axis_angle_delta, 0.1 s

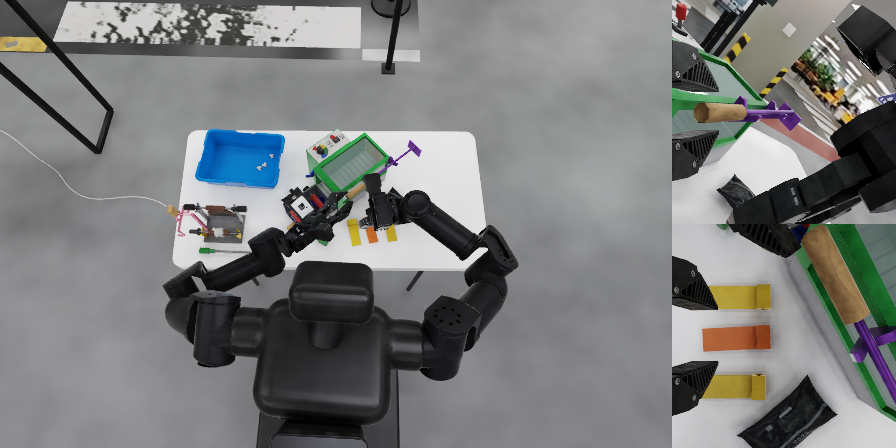R 413 -125 130, 18 5 -98, 25 -97 0, 50. L 479 -23 187, 79 -59 -18, -52 -48 -71, 37. Camera -40 -22 1294, 36 2 -93, 6 -100 0

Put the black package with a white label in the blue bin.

right position: 0.0 0.0 0.0; rotation: -0.43 -0.89 -0.13 0.1; gripper: 5.1
left position: -2.9 2.5 0.9; rotation: -0.19 0.77 0.60 5.2; gripper: 3.8
